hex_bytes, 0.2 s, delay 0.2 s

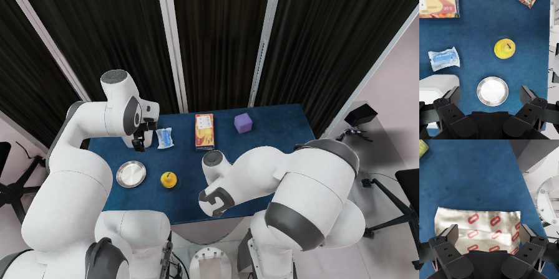R 50 1045 361, 13 99 -4, -31 0 -95, 85. L -252 785 486, 1 100 1, 2 1 -100, 85. Camera 1097, 0 85 53, 100 0 0

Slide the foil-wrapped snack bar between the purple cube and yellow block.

800800800800800800004800800800800800800004
